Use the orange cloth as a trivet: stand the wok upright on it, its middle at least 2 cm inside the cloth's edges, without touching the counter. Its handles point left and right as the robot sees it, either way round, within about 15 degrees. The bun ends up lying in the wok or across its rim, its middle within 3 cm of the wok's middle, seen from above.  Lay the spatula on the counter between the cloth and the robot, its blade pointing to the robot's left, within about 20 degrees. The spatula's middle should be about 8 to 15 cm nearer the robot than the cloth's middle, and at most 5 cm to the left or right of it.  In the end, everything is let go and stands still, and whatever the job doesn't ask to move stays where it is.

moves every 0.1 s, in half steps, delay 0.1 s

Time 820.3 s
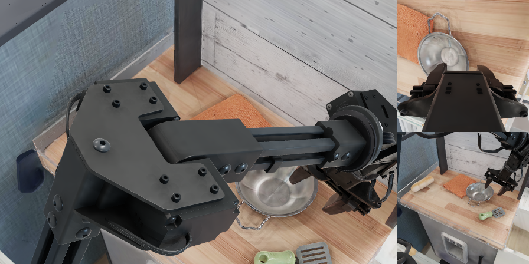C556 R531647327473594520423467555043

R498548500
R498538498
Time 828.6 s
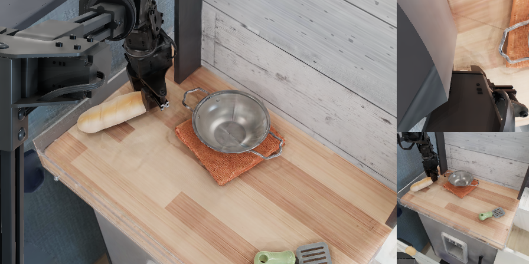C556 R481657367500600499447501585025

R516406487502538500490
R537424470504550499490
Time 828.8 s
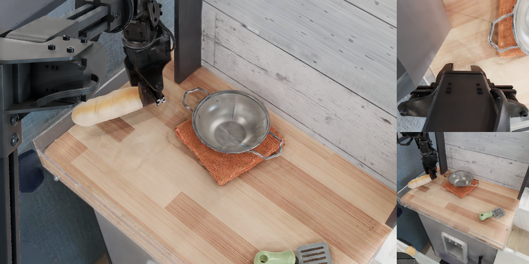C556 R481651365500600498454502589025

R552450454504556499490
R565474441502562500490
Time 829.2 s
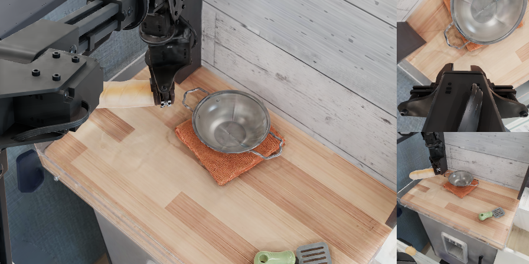C556 R488643357499600498490501600025

R569488451504564499490
R579488465502564498490
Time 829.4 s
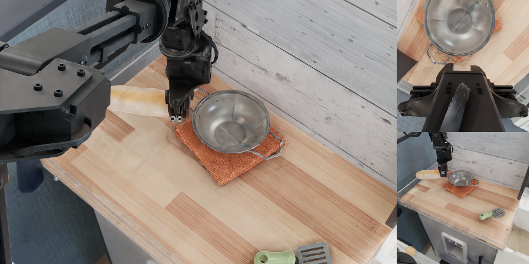C556 R494643352499600498512502599025

R587490478502562498490
R587498486502554500490
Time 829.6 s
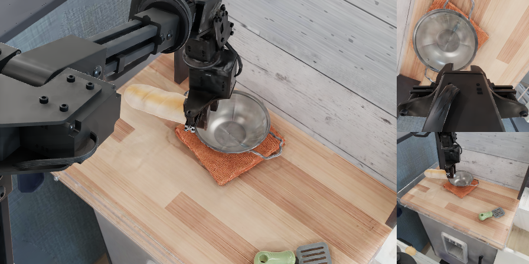C556 R501642350500600500533500594025

R584504491500546502490
R564514485496534503490
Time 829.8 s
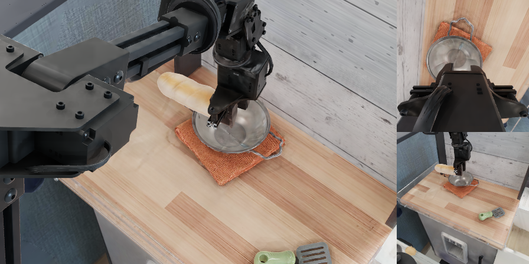C556 R511641349502600502551497586025

R547516480496524503490
R523510483496514503490
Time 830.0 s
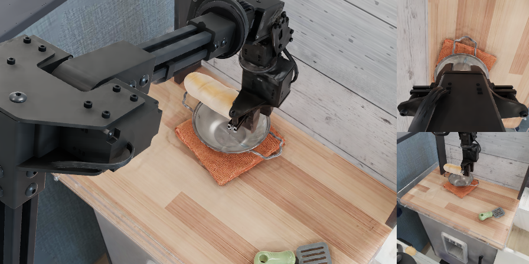C556 R515643348501600501556498583025

R511502492498506500490
R504498497
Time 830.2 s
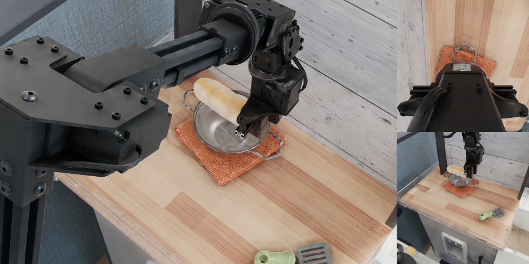C556 R516644347501600501558499581025

R504496497
R503498495
hold
R502496500
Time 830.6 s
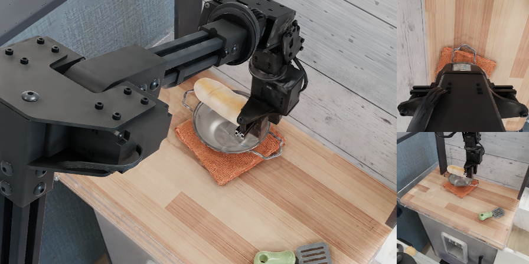C556 R516644347501600501559499581025

R502498498
R504514499500504502490
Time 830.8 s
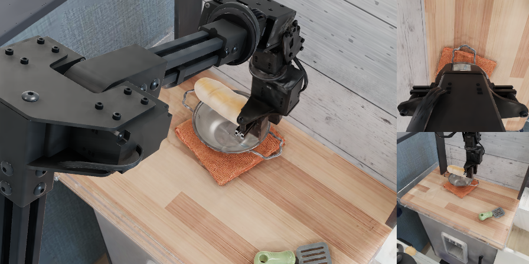C556 R516644347501600501559499581025

R504530499
R506532499
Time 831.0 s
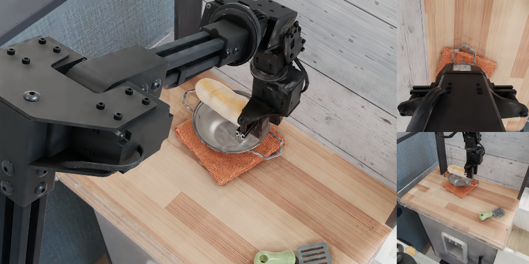C556 R517645347501600500560499580025

R502524502
R502512502500502500516
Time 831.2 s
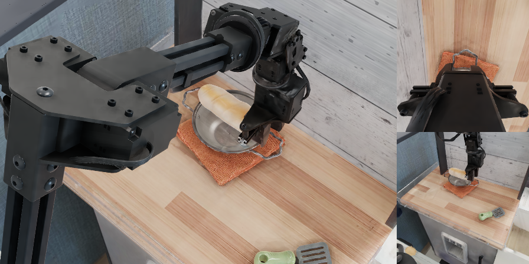C556 R517647347500600500560500580025

R500506502502502500516
R500502502502500500514
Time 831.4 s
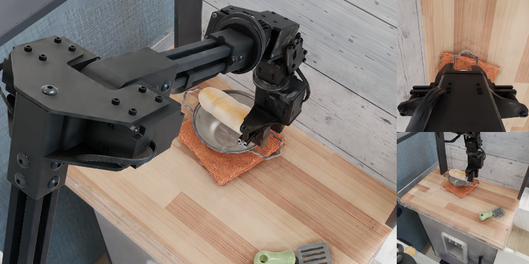C556 R517648347500600500561500580032

hold
hold
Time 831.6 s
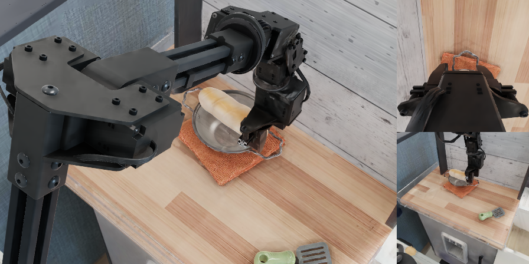C556 R518648347500600500561500580040

hold
hold
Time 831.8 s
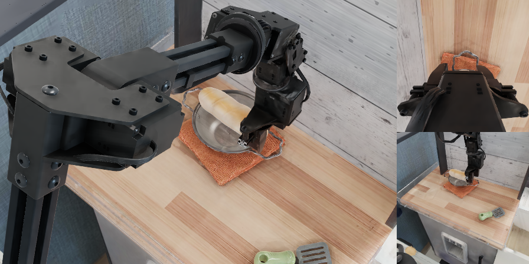C556 R518648347500600500561500580040

R500472498
R499442496
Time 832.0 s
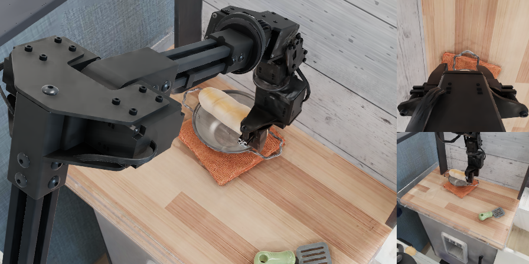C556 R518648347500600500561500579040

R499438457500482500500
R502440424502464498500
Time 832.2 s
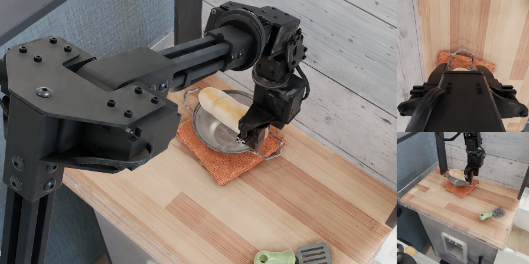C556 R517645345499600499558502581040

R505458399502456500500
R507478396502454500500
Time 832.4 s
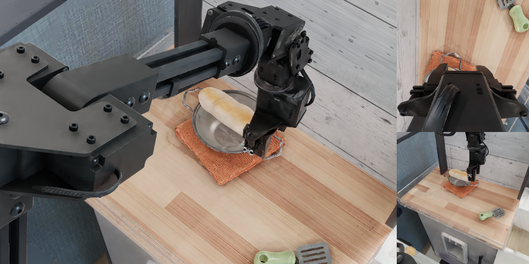C556 R517640337499600499545501589040

R505490395502452498512
R505492397504452497512
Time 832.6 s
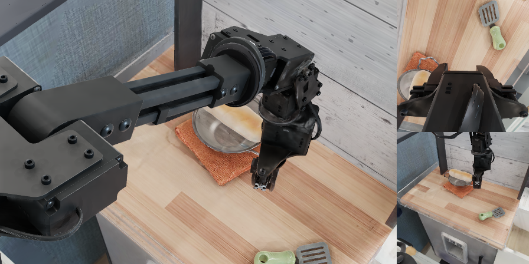C556 R517639324499600498522502598045

R506512413504458497507
R507532425504464497500
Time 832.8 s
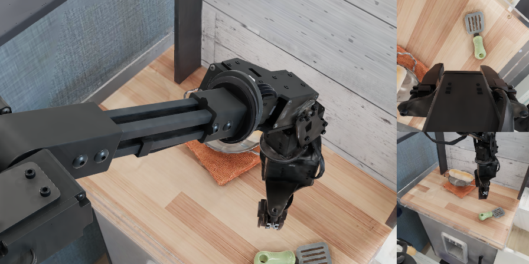C556 R517640318499600499508501600051

R501544457500476500500
R501540484500488500500
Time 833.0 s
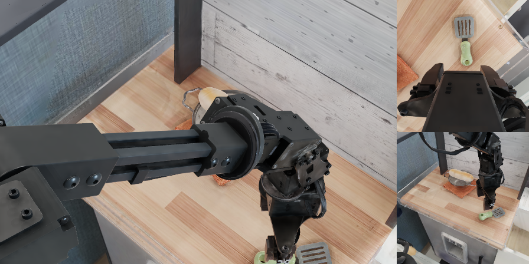C556 R518644310500600499495501600052

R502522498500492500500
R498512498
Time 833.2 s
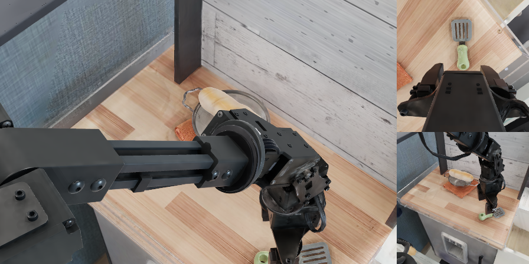C556 R518647310501600500492500600052

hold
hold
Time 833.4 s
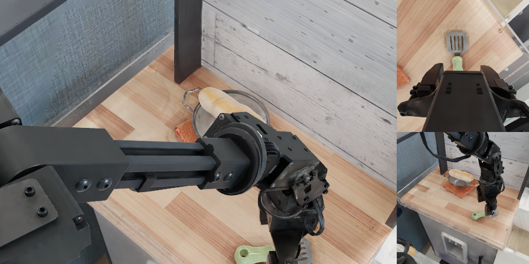C556 R518647310501600500492500600052

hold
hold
